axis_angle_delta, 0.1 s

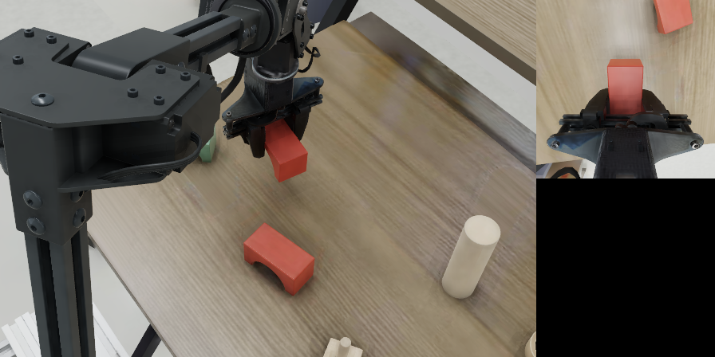R 297 179 73, 0 2 -100, -98 19 0, 30. Camera 21 -159 576, 38 47 -80, 78 -62 0

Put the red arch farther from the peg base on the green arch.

position: -0.1 3.1 0.6; rotation: -0.06 0.01 1.00 11.0; gripper: 1.9
